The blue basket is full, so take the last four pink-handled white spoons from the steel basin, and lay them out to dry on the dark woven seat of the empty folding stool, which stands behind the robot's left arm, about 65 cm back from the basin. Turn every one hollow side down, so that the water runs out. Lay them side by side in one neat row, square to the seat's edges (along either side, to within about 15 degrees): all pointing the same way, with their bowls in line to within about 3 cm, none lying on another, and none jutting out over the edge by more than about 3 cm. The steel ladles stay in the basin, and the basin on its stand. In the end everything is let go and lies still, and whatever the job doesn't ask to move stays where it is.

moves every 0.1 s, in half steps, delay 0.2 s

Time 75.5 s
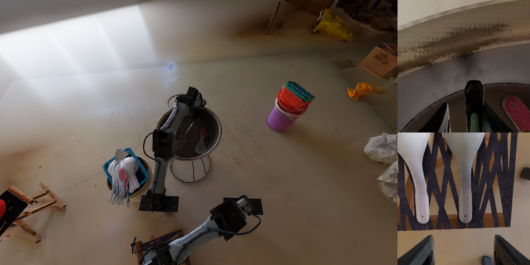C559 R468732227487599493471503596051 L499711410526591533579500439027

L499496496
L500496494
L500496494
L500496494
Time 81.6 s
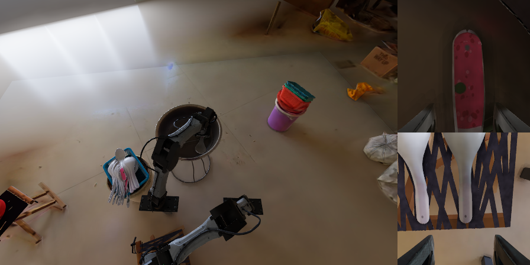C559 R468732227487599493471503596051 L507722385503595532600500490047

L501524515
L500518506
R499500504502498505500 L500510506502500501460
R500500506504494508500 L498508506502500501460
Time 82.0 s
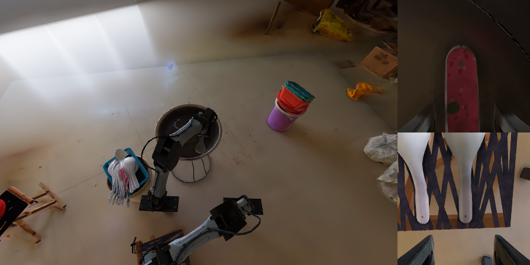C559 R468732227487599493471503596051 L509724387505593536600499491047

R502498518509490516500 L497508503502500501472
R506494530515486523500 L501508503501502498476
R507474541517480534500 L501500503501502498476
R500454547518476545500 L502490501500502500476
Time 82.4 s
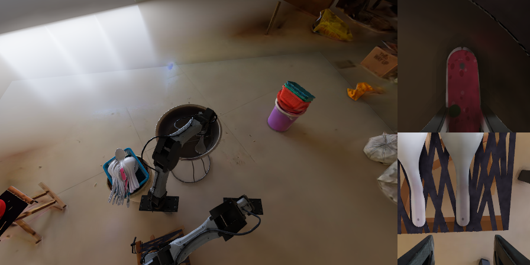C559 R468734228486599493470502595051 L508724388504593537600500491025

R500440558520476552500 L501466498498502495490
R500434564521476554500 L499440496496504492490
R502434565520478552500 L494414487493504485490
R501434562518480549500 L485396477490504480490
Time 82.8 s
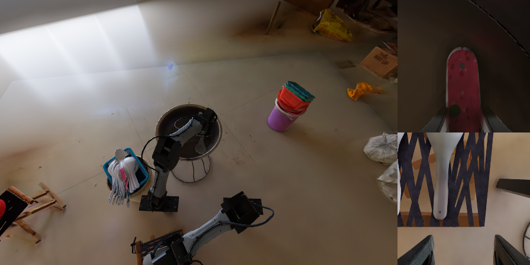C559 R473731237470595501460487591051 L509724388504593536600499491025

R497442554517484542500 L479398469491504478490
R504436565518484543500 L472380449488506470490
R514428579522484546500 L469364433486510461490
R524416598523484549500 L463366421485510454490
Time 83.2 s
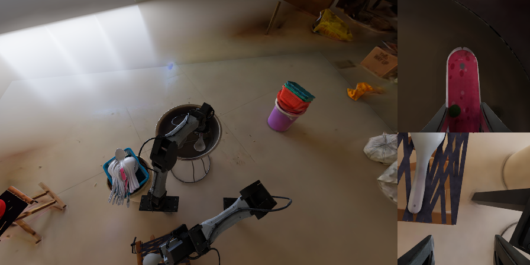C559 R476724245451587504455471584051 L507716386512594531599491491025

R525404603523484553500 L460374411485510454490
R520410590523486549500 L469402410485510458490
R520424580523488542500 L477434411483510466490
R519434571522490538500 L485452418483510470490
